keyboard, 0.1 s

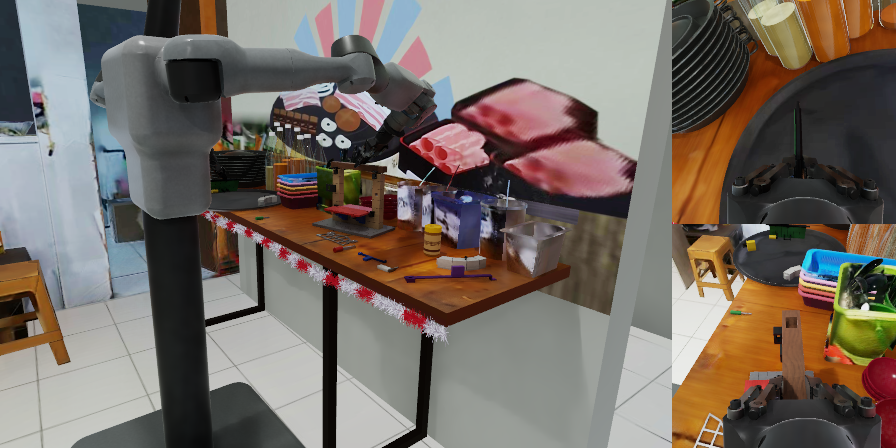R 78 181 1493, -54 71 44, 63 0 77, 26. L -490 310 1971, 26 70 66, 68 36 -64, 9. Camera 399, 0 25 97, 100 -1 0

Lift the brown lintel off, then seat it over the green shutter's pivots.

R> r5 s3 e2 x14 L> d10 r6 s20 k2 e2 l1 x9
